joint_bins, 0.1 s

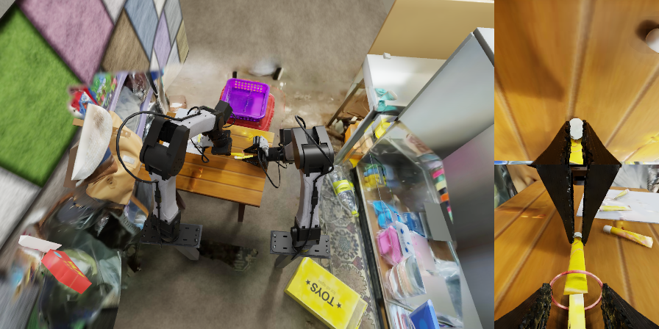R joints 10 125 51 17 -74 -54, 336 -10 17, 0 97 -25, 100 -1 -1, 41. L joints -20 112 75 -47 13 -110, 337 63 26, 0 -26 -97, 100 -2 1, 11. Camera -189 -34 949, 46 1 -89, 8 -100 2

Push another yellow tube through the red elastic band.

128 128 128 128 128 128 92 125 130 130 128 128 125 0
